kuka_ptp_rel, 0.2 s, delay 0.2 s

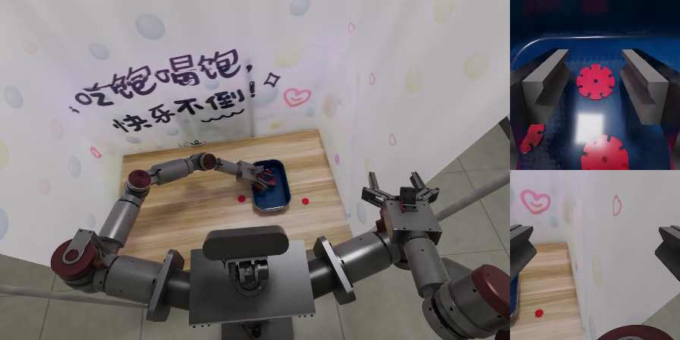R joints 132 84 -32 -83 145 112 61, 144 -366 569, 88 -24 -42, -19 -97 17, 82. L joints 9 87 22 -45 32 -29 -116, 419 -125 33, 4 -72 -69, -100 -5 -1, 38. Camera -141 -13 1171, 48 -3 -88, -9 -100 -1

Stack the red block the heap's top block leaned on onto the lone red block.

L: PTP_REL {A1 0.13, A2 0.05, A3 0.00, A4 0.17, A5 -0.09, A6 -0.19, A7 0.17}
L: GRIP(40.0)
